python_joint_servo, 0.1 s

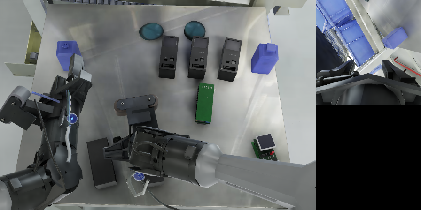R joints 69 104 -72 -21 52 69, 203 36 47, 33 7 -94, -18 98 1, 65. L joints -54 74 -26 -78 -58 -5, 307 185 164, 97 8 -23, -24 59 -77, 53. Camera -4 20 712, 41 -1 -91, 1 -100 2
right.servo_j([1.206, 1.816, -1.249, -0.365, 0.914, 1.202])
right.gripper.move(0.065)
left.servo_j([-0.941, 1.296, -0.453, -1.365, -1.020, -0.086])
left.gripper.move(0.053)

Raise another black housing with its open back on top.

right.servo_j([1.186, 1.851, -1.229, -0.382, 0.866, 1.224])
left.gripper.move(0.054)
